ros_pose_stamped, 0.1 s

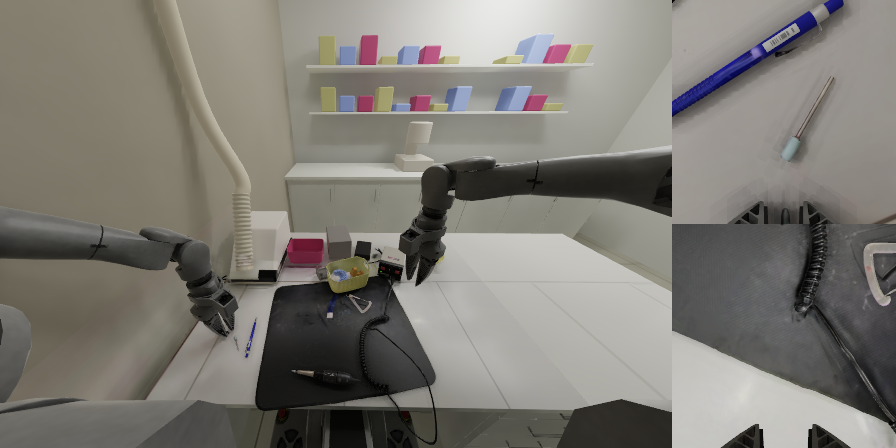R 325 -228 179, 0 0 -100, 85 53 0, 23. L 250 397 19, 0 0 -100, -91 42 0, 16. Base. Camera -118 26 646, 86 0 -50, 0 -100 0
right_pose: {position: {x: 0.3249, y: -0.2283, z: 0.1792}, orientation: {x: -0.485, y: -0.874, z: 0.002, w: 0.001}}
right_gripper: {position: 0.0230}
left_pose: {position: {x: 0.2504, y: 0.3971, z: 0.0187}, orientation: {x: 0.538, y: -0.843, z: 0.000, w: 0.002}}
left_gripper: {position: 0.0161}
base: {forward: 0.0000, left: 0.0000, turn_left: 0.000}

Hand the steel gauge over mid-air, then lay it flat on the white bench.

right_pose: {position: {x: 0.3248, y: -0.2283, z: 0.1794}, orientation: {x: -0.485, y: -0.875, z: 0.002, w: 0.000}}
right_gripper: {position: 0.0227}
left_pose: {position: {x: 0.2503, y: 0.3985, z: 0.0185}, orientation: {x: 0.537, y: -0.844, z: -0.001, w: 0.001}}
left_gripper: {position: 0.0172}
base: {forward: -0.0003, left: 0.0002, turn_left: 0.000}
